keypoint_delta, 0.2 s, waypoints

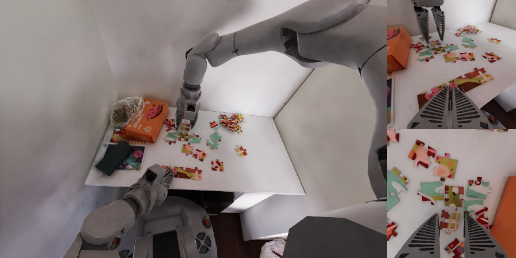R 46 594 498, 0 100 1, -100 0 -4, 57. L -5 607 253, 38 64 67, 87 0 -49, 5. Base. Head -14 52. Camera 625, 12 77 62, 99 -15 0

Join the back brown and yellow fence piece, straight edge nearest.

R502501515495501490504501505 L500500500504500498496500503 B500500500
